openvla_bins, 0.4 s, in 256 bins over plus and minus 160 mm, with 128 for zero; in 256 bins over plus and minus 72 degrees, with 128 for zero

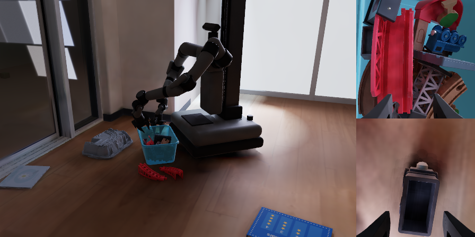R -149 102 2244, -7 99 8, -94 -10 31, 42. L -200 70 1944, 32 69 65, 83 -53 15, 32. Base. Camera 908, 0 -94 -34

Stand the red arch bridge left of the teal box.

129 128 126 128 127 128 121 126 128 129 128 128 129 90 128 128 128
